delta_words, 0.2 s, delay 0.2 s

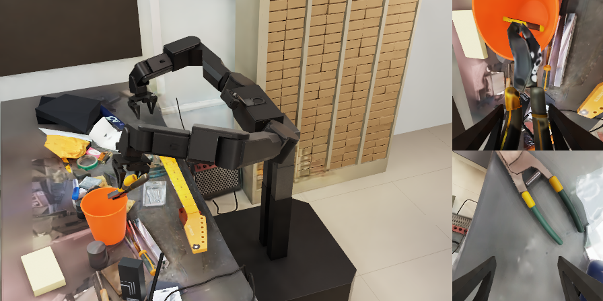R -366 1208 2055, 11 98 -19, -72 -5 -70, 70. L -302 1005 1284, -21 95 -22, 82 29 50, 51. Base. Camera 1267, 0 56 83, 100 0 0

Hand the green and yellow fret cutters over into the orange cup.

R right 0 tipaway 0 open 1 L left 39 down 24 away 7 tipnear 1 cw 5 tipright 4 close 41 B500500500
